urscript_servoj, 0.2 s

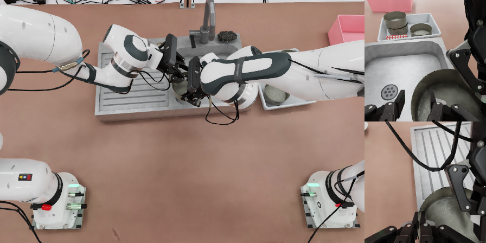R joints 41 17 18 -126 70 165 -95, 342 29 168, 3 61 -79, 100 -5 0, 7. L joints -2 30 -45 -120 -66 159 116, 446 12 170, -4 -77 -64, -100 5 0, 41. Camera -99 33 1037, 36 1 -93, 0 -100 -1
servoj([0.7112, 0.2994, 0.3169, -2.1916, 1.2132, 2.8869, -1.6521]) # right
rq_move(234) # right
servoj([-0.0326, 0.5162, -0.7814, -2.0915, -1.1604, 2.7785, 2.0310]) # left
rq_move(136) # left

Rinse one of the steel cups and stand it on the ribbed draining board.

servoj([0.7106, 0.2919, 0.3174, -2.1970, 1.2156, 2.8844, -1.6532]) # right
rq_move(255) # right
servoj([-0.0293, 0.5130, -0.7836, -2.0941, -1.1604, 2.7775, 2.0304]) # left
rq_move(252) # left
